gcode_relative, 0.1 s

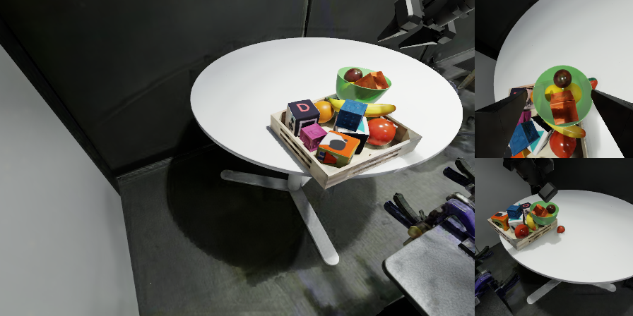R 548 -59 239, 66 21 -72, -11 -92 -37, 84. Camera 148 554 482, 65 -25 -72, -43 -90 -8

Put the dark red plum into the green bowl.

M2
